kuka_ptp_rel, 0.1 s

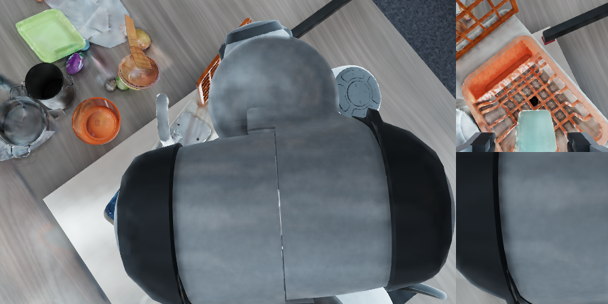R joints -6 12 -29 -159 79 164 -44, 246 -233 157, 20 7 -98, -36 -92 -14, 58. Camera 130 -9 1122, 14 -11 -98, -60 -80 0

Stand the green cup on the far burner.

PTP_REL {A1 -0.18, A2 -0.10, A3 0.15, A4 -0.06, A5 -0.15, A6 0.07, A7 0.10}
GRIP(58.6)
